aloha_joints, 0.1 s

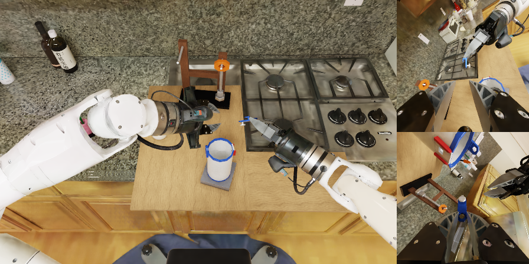R joints 114 -7 -127 -123 -45 -4 -27, 462 -127 262, 63 77 4, -51 38 77, 18. L joints -49 -37 25 -113 -73 29 -31, 442 -18 292, 44 -67 -60, -86 -10 -51, 27. Camera -3 -2 877, 57 4 -82, 3 -100 -3
[-0.861, -0.642, 0.429, -1.977, -1.282, 0.503, -0.543, 0.32, 1.990, -0.121, -2.219, -2.146, -0.788, -0.072, -0.477, 0.21]

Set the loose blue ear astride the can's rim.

[-0.883, -0.570, 0.455, -1.966, -1.228, 0.484, -0.617, 0.34, 1.990, -0.121, -2.219, -2.146, -0.788, -0.072, -0.477, 0.00]
